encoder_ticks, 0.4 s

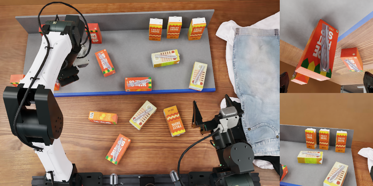R joints 9 -3 0 -4 -2 0, 237 -203 200, 98 19 -2, 19 -98 0, 93. L joints -5 117 98 -80 -31 46, 362 302 135, -10 51 -85, -82 -53 -22, 84. Camera 38 2 901, 31 1 -95, -1 -100 -2
2152,2011,2050,2006,2025,2048,93,1990,3385,3166,1132,1701,2574,84

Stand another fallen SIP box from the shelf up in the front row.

2152,2011,2050,2006,2025,2048,93,2118,3339,3220,1118,1959,2305,68
